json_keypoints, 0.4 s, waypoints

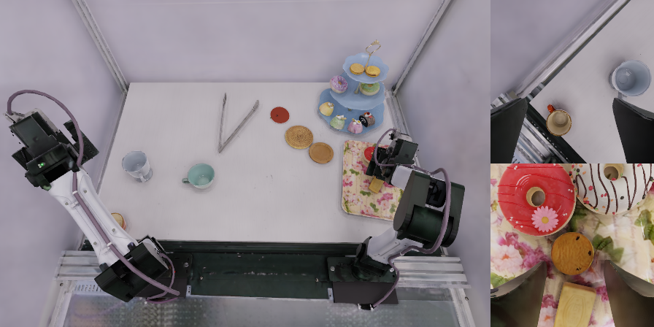R 329 -423 22, 62 -20 -75, -32 -95 -1, 55. L 198 497 302, 53 57 -63, 73 -69 -1, 86. Camera -178 14 941, 50 3 -86, 3 -100 -2
{"right": {"points": [254.4, -398.4, 112.2, 341.2, -387.2, 22.0, 317.4, -458.7, 21.5]}, "left": {"points": [134.3, 428.9, 377.4, 236.6, 460.7, 301.7, 159.4, 533.6, 302.4]}}

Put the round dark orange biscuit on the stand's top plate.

{"right": {"points": [257.8, -399.9, 102.0, 348.5, -388.7, 15.7, 326.1, -460.1, 15.3]}, "left": {"points": [134.4, 429.1, 377.3, 236.6, 461.0, 301.4, 159.3, 533.8, 302.2]}}
